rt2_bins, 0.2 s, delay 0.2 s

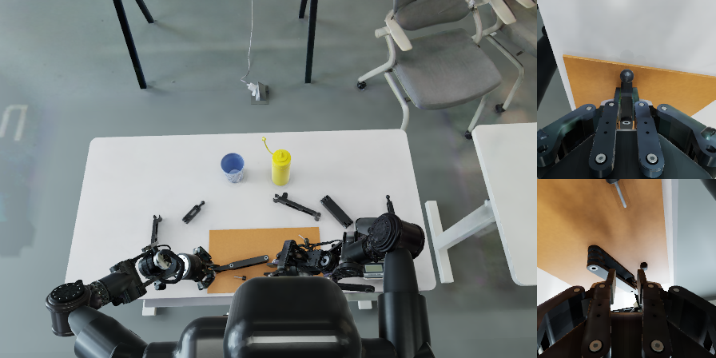R 259 4 70, 10 61 -79, -96 27 9, 27. L 269 177 28, 10 -49 -87, 98 22 -1, 14. Camera 34 -2 1272, 41 1 -91, 0 -100 -1

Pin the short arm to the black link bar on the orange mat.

0 123 138 122 128 127 129 177 128 128 128 128 128 128 255
